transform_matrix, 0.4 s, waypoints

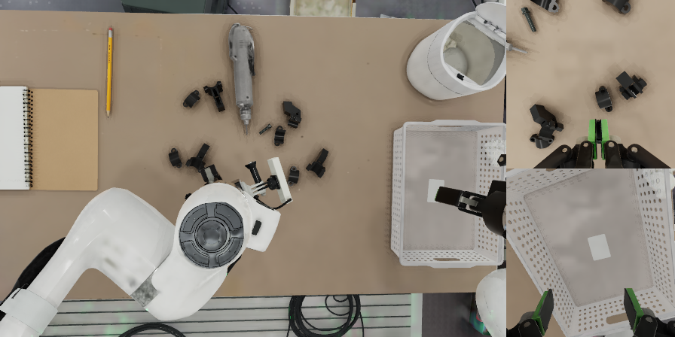R 461 -429 127, 0 0 -100, -30 -95 0, 83. L 471 13 67, 0 -1 -100, -92 -39 0, 4. Camera 557 -4 803, -5 -6 -100, 0 -100 6
right matrix: 0.953 -0.302 0.001 0.461 -0.302 -0.953 0.004 -0.429 0.000 -0.004 -1.000 0.127; gripper: 0.083
left matrix: 0.393 -0.919 0.003 0.471 -0.919 -0.393 -0.012 0.013 0.013 0.002 -1.000 0.067; gripper: 0.004

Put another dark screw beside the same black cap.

right matrix: 0.953 -0.302 0.000 0.462 -0.302 -0.953 0.003 -0.429 -0.001 -0.003 -1.000 0.127
left matrix: 0.486 -0.874 0.000 0.550 -0.874 -0.486 -0.001 -0.070 0.001 0.000 -1.000 0.064; gripper: 0.000
